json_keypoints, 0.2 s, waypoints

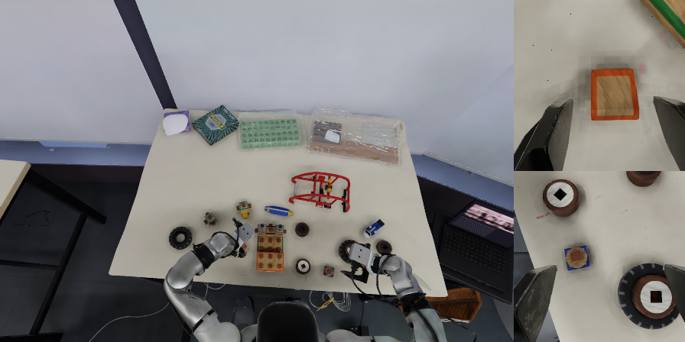R 246 -225 111, 26 55 -79, 92 -39 3, 80. L 290 140 27, 18 -20 -96, -72 -70 1, 59. Camera 71 60 1021, 48 2 -88, 4 -100 0
{"right": {"points": [215.0, -292.0, 205.8, 200.2, -206.0, 109.5, 292.4, -244.8, 112.7]}, "left": {"points": [268.5, 164.2, 142.2, 262.2, 112.9, 26.9, 318.8, 167.9, 26.4]}}

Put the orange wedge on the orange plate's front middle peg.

{"right": {"points": [215.0, -292.0, 205.8, 199.8, -205.9, 109.4, 292.7, -244.9, 112.6]}, "left": {"points": [267.9, 164.6, 139.5, 261.5, 114.0, 24.1, 317.3, 168.4, 23.5]}}
